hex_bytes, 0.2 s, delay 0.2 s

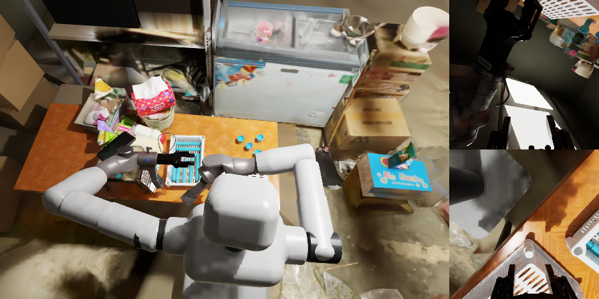R -39 1169 392, -1 100 0, -61 0 79, 42. L -123 1008 478, 100 8 3, -7 49 87, 50. Camera 1257, 1 89 46, 100 -1 0

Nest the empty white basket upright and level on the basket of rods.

8048008958038068006DE80080080080080080049D
